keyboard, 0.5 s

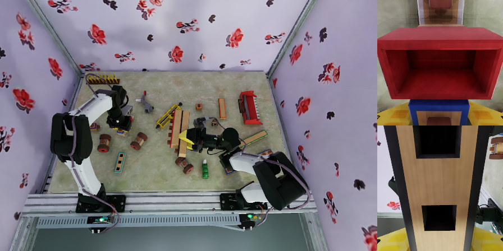R -12 698 327, -99 -9 7, -9 100 -2, 31. L -304 870 456, -1 100 -6, 98 0 -20, 31. Camera 912, 2 88 48, 100 -2 0

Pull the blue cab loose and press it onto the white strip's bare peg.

R> x31 L> d2 r2 x31
